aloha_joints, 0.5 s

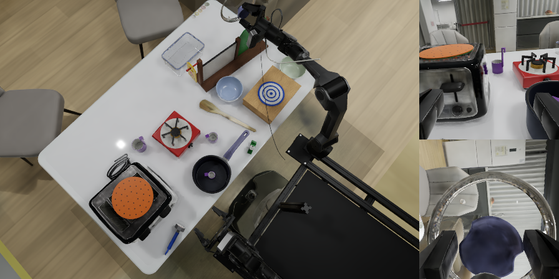R joints -21 111 -93 -55 -26 -29, 583 -431 311, 100 -3 -2, 2 -7 100, 59. L joints -2 3 0 -3 6 5, 186 284 177, 100 -2 -4, -2 -99 -12, 87. Camera 216 227 1154, 16 -19 -97, -77 -64 0
[-0.035, 0.054, 0.001, -0.046, 0.113, 0.087, 1.00, -0.363, 1.935, -1.618, -0.959, -0.462, -0.498, 0.69]

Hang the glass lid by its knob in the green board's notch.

[-0.035, 0.054, 0.001, -0.046, 0.113, 0.087, 1.00, -0.540, 1.977, -1.561, -1.028, -0.782, -0.658, 0.21]
